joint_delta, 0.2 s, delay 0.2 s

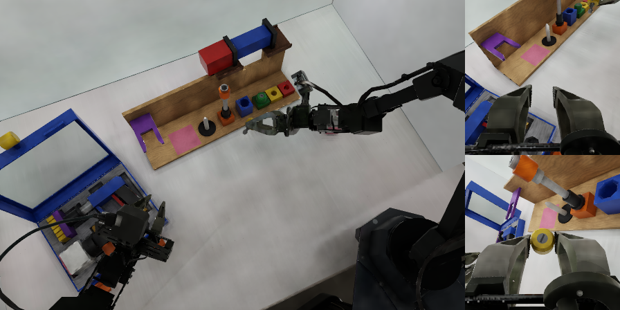R joints -12 28 43 -69 -62 76, 411 -188 116, 60 72 -36, 20 -57 -80, 27. L joints -16 11 57 42 -42 -7, 349 97 137, 59 -62 -52, -77 -61 -16, 26. Camera 153 15 763, 31 -17 -94, -51 -86 -1

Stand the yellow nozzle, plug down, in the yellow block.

R466495477459532468473 L478469509445590513500
